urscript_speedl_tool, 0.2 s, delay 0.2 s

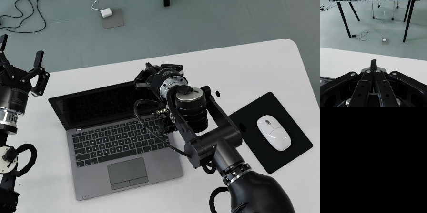R -28 897 501, -37 62 70, 92 12 38, 0. L -308 765 492, 14 -15 98, -63 -78 -3, 88. Camera 1114, 0 92 40, 100 0 0

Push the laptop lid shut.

speedl(in_tool([-0.099, -0.015, -0.113, 0.06, -0.13, -0.15]), a=5) # right
rq_move(255) # right
speedl(in_tool([0.000, 0.000, 0.000, 0.00, 0.00, 0.00]), a=5) # left
rq_move(0) # left
